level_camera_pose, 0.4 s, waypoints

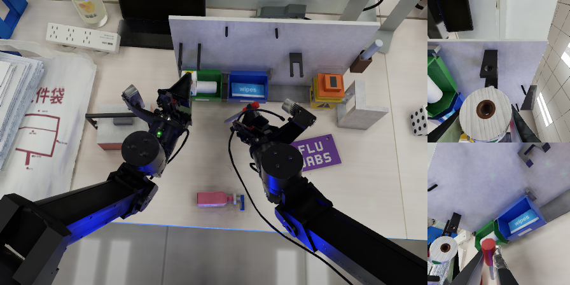R 82 616 271, -21 29 93, 68 73 -8, 13. L -45 597 320, 37 0 93, 0 -100 0, 48. Camera 759, 1 95 31, 100 -1 0
R520654318479529593568573492013 L489649330537500593500400500048

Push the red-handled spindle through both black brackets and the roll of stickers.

R519649330483503599510599498000 L489649330537500593500400500036
